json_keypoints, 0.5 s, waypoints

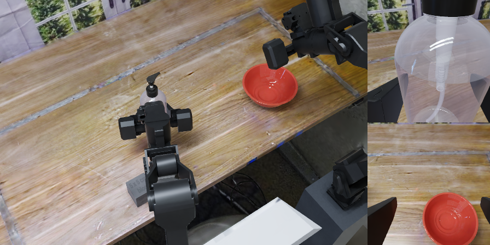R 327 -251 282, 77 0 -64, -1 -100 -1, 86. L 447 54 107, 89 -39 -25, -40 -92 0, 60. Camera -187 364 1021, 49 -31 -81, -55 -84 -1
{"right": {"points": [234.7, -250.6, 358.7, 327.1, -197.7, 282.1, 326.6, -303.5, 281.5]}, "left": {"points": [341.0, 100.5, 137.2, 431.2, 17.0, 107.1, 463.4, 90.5, 106.9]}}

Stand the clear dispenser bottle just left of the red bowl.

{"right": {"points": [235.0, -250.5, 358.8, 327.2, -197.5, 282.1, 326.8, -303.5, 281.4]}, "left": {"points": [341.4, 100.2, 147.7, 439.8, 35.2, 117.7, 455.8, 71.9, 117.6]}}
